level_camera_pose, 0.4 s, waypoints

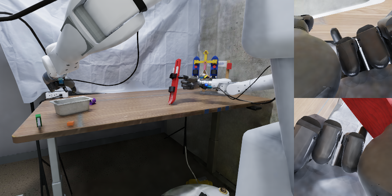R 184 77 975, -88 9 -46, 43 -25 -87, 50, tips -75 -136 221, -74 -198 222, -31 -144 124, -10 -148 122, 4 -150 111. L -382 124 761, 8 85 52, -93 -13 34, 31, tips -52 141 226, -50 181 227, -23 143 133, -3 147 129, 11 154 117. Camera 228, 0 20 98, 100 0 0
R546519494412509454543475413050t500500500i500500500m500500500r500500500l500500500 L404531440508585552407487534031t500500500i500500500m500500500r500500500l500500500

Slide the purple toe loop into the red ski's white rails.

R546519494412509454543475413004 L410533453505594535409490540053t496493502i496509502
